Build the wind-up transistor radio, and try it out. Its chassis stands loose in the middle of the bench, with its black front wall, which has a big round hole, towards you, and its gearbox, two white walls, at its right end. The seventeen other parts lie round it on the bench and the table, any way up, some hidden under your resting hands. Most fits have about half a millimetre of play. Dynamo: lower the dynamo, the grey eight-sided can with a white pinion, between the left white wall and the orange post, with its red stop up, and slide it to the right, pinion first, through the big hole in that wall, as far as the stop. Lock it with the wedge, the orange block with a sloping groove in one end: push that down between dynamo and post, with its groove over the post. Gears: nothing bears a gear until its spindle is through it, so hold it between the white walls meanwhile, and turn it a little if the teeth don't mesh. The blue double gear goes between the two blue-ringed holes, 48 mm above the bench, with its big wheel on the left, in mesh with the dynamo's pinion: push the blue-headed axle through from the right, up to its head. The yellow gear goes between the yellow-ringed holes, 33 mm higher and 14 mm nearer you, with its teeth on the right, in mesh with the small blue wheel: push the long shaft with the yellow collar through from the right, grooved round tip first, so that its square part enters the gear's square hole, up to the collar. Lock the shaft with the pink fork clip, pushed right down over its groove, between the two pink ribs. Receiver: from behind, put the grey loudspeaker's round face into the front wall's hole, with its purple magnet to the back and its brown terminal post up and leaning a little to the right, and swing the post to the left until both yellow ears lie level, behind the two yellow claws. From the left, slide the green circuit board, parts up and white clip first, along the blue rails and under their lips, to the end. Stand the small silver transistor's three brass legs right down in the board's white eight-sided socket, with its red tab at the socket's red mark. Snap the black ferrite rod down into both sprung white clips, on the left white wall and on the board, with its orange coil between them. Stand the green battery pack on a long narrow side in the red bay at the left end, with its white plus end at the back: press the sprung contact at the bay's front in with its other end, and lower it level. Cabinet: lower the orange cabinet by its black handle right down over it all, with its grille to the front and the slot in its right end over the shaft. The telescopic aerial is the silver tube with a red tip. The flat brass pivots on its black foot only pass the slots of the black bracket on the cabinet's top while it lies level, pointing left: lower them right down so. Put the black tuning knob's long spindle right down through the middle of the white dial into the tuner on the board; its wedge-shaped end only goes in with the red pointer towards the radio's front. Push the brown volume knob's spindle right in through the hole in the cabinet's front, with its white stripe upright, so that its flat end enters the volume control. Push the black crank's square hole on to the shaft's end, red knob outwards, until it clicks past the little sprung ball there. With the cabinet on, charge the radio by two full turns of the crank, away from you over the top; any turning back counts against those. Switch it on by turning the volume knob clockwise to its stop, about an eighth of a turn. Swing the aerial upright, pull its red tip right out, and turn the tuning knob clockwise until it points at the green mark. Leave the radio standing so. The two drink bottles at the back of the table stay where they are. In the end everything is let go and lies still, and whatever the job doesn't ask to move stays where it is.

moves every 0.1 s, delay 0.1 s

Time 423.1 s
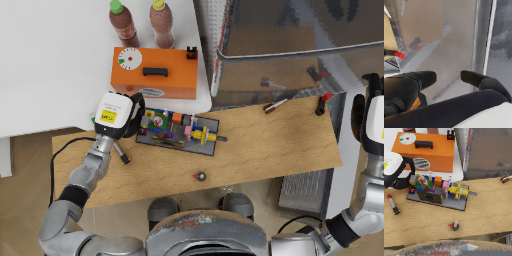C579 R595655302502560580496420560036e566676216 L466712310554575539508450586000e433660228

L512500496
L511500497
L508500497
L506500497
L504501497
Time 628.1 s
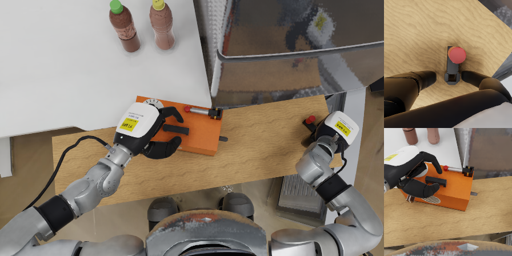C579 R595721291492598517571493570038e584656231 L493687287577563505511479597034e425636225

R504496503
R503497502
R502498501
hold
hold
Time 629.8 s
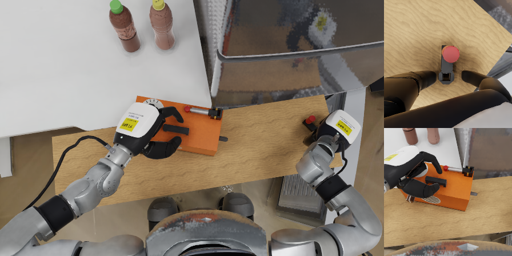C579 R596722292494598519571491570039e583656231 L493687287577563505511479597034e425636225

hold
R500502500499500500484
R500503500499500500484
R500503500499501500491
R499503500
R499502500500500500474
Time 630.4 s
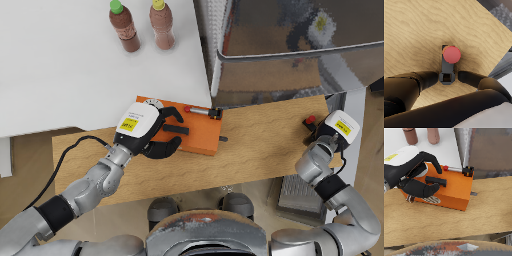C579 R596723292494598518571492570029e583657231 L493687287577563505511479597034e425636225

R500501499500500500474
R500500500500500500482
R500500500500500500482
R500500499500500500482
hold
hold
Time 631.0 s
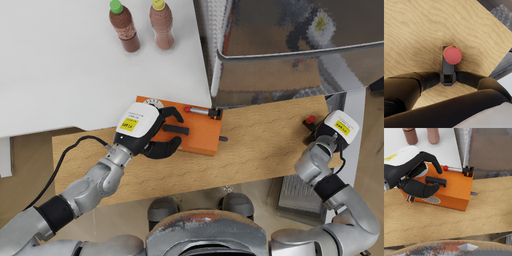C579 R596723292494598518571491570022e583657231 L493687287577563505511479597034e425636225

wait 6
R500496500
R500492500
R494488499500500504490
R488486499500501509490
R479487498501502515490
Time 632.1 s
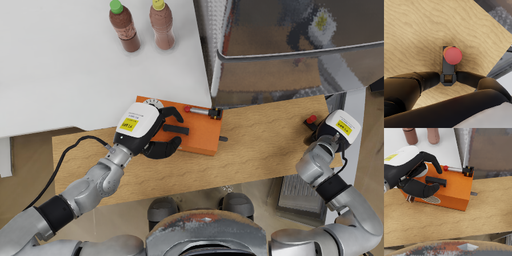C579 R595719291491598518571494570022e584655230 L493687287577563505511479597034e425636225

R472489497502503519490
R467491497503503522490
R466490499504503523490
R466489500504503524490
R464488502505502524490
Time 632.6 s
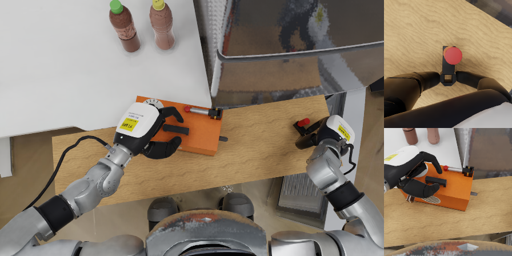C579 R583717287463591519574516565022e586653225 L493687287577563505511479597034e425636225

R464487502505502524490
R464487502505502524490
R462488502505502525490
R461489501505502525490
R461488501505502525490
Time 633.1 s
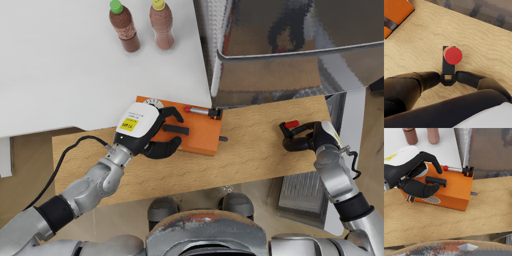C579 R569713285437573524568538563022e586654219 L493687287577563505511479597034e425636225

R462487501505503525490e497504487
R461487500505503525490e496505487
R460487500505502526490
R462487500505502526490
R461487499505502526490
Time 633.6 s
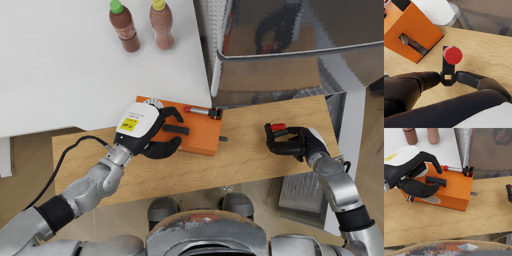C579 R555710284418548530555556562022e584657213 L493687287577563505511479597034e425636225

R461487498504503526490
R460487498504503526490
R462487498504502525490
R466488497504501522490
R469490497503501519490
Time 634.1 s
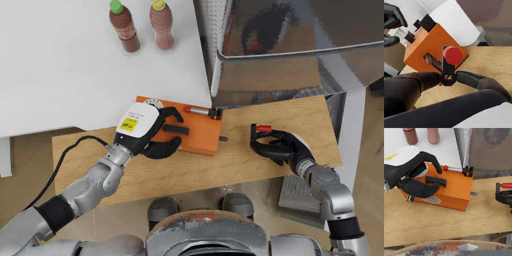C579 R543707283409519537539568562022e580662208 L493687287577563505511479597034e425636225

R477492497501500514490
R479494497501500512490
R479495497501499511490
R478495498501499511490
R480495498501499510490
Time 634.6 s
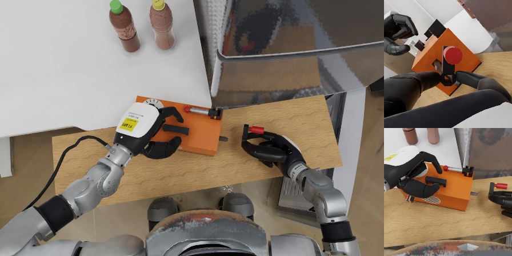C579 R537706282408507538531571563022e577665206 L493687287577563505511479597034e425636225

R481495497501500509490
R481494498501500509490
R482495497501499509490
R484495498501499508490
R487495498501499507490
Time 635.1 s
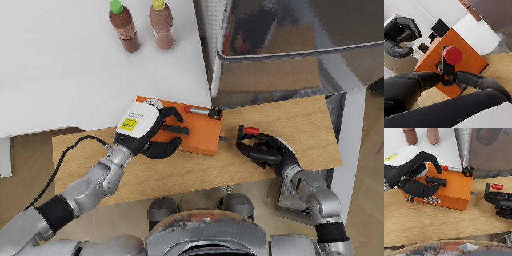C579 R534707282408501539527573563022e575666205 L493687287577563505511479597035e425636225

R488494498500499506490
R489494498500499505490
R489494498500499505490
R489493498500499505490
R491494498500499505490
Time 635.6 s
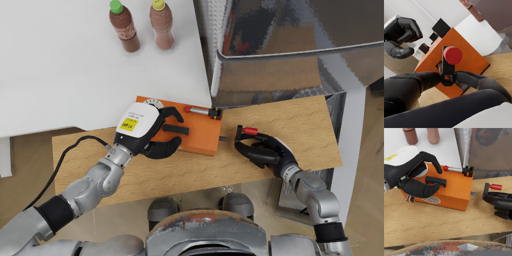C579 R533706282408499538526573563022e575667205 L493687287577563505511479597035e425636225

R494496499500500503490
R497499499
R498499499
hold
hold
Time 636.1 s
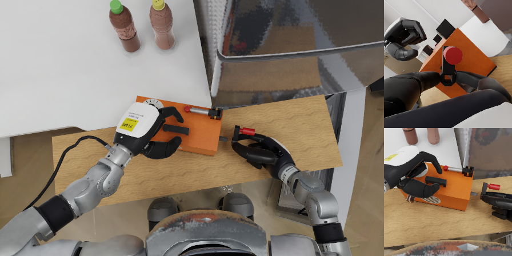C579 R531705281408497538523574563022e574667205 L493687287577563505511479597035e425636225

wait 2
L500503500
L500506501
L500507501
L500509500
L500509500
L500508500
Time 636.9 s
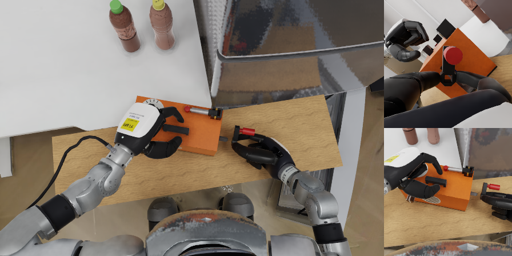C579 R531705281408497538524574563022e574667205 L493689287578563505511479597035e425638225

L500508500
L501509500
L501508500
L501505500
L500503499
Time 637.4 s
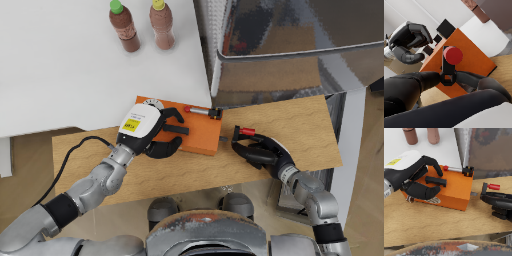C579 R531705281408497538524574563022e574667205 L493692288577563505511479597035e426640226

L501502498
hold
hold
hold
hold
L501500500499500500463
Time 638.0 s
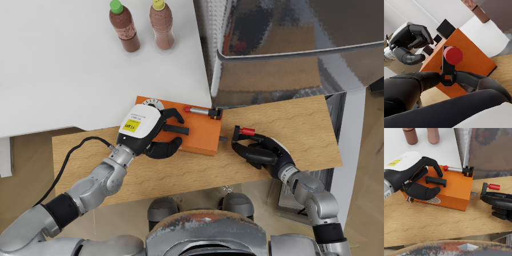C579 R531705281408497538524574563022e574667205 L493692287577563505511479597035e426641226

L500500500499500500463
L500500500499500500491
L500500500499500500491
L500500500499500500491
hold
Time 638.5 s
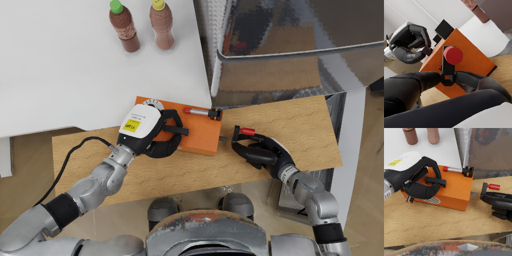C579 R531705281408497538524574563022e574667205 L493692287577563505511479597015e426641226

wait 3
L499502499
L499503499499500501491
L498505498
L497506498497500502491
L497506498
L497506498
L498506498
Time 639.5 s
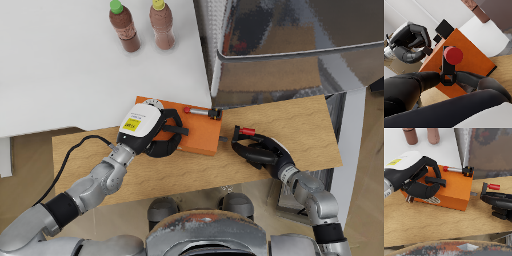C579 R531705281408497538524574563022e574667205 L493692288577563504511480597015e426641226

L498506498
L498506498
L498505498
L498505498
L498505498
L498504498
R497499501502499502490 L498504498
R494498502503498503490 L498504498
R493500501502498503490 L498504498
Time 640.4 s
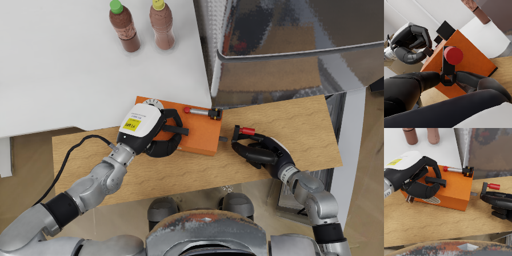C579 R530704282408494538522573565022e574667205 L493692287577563504511481597015e426641226

R493502499 L498504498
R493502500 L498504498
R492502501 L498504498
R491502501 L498504498
R493503499 L498504498
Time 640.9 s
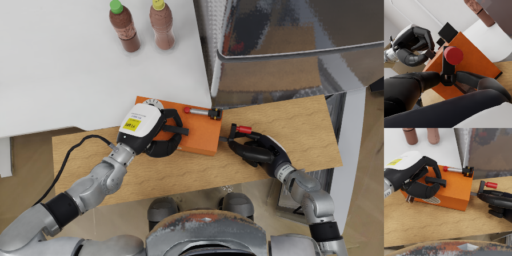C579 R528704283408492538521573565022e573668205 L493692287577563504511481597015e426641226

R495502498 L498504498
R497501499 L498504498
R497500499 L498504498
R497501499 L498504498
R498501499 L498504498
R498501499 L498504498
L498504498
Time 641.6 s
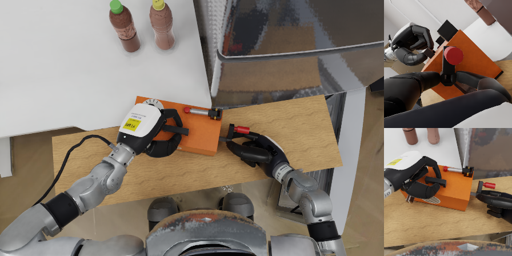C579 R527705282407493537521573565022e573669206 L493692287577563504511481597015e426641226

R497500499 L498504498
R495500500 L498504498
R493500500 L498504498
R492499500 L498504498
R494499499 L498504498
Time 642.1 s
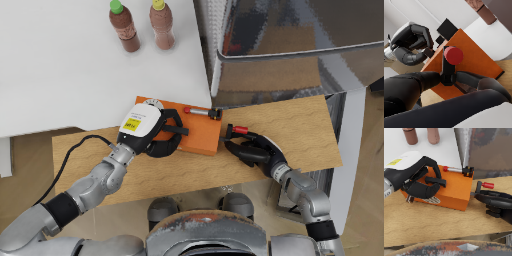C579 R526705283407493537521573565022e572669206 L493692287577563504511481597015e426641226

R496499499 L498504498
R497499499 L498504498
R498499499 L498504498
R498499499 L498504498
R498499499 L498504498
R498499499 L498504498
R498499499 L498504498
R498499499 L498504498
R498499499 L498504498
R496500500 L498504498
R493500501 L498504498
R491500502 L498504498
